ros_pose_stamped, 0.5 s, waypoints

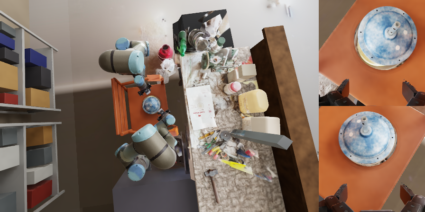R 244 -85 -145, -15 22 -96, 83 56 0, 88. L 108 166 -143, 7 -10 -99, -83 -56 0, 88. Camera 208 -132 1115, 1 11 -99, 99 -13 0
right_pose: {position: {x: 0.2437, y: -0.0848, z: -0.1445}, orientation: {x: -0.464, y: -0.876, z: -0.062, w: 0.118}}
right_gripper: {position: 0.0876}
left_pose: {position: {x: 0.1081, y: 0.1665, z: -0.1434}, orientation: {x: 0.880, y: -0.470, z: 0.055, w: 0.030}}
left_gripper: {position: 0.0876}

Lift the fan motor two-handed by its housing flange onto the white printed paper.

right_pose: {position: {x: 0.2208, y: -0.0778, z: -0.2296}, orientation: {x: -0.464, y: -0.876, z: -0.062, w: 0.119}}
left_pose: {position: {x: 0.0624, y: 0.1619, z: -0.2288}, orientation: {x: 0.880, y: -0.470, z: 0.058, w: 0.028}}
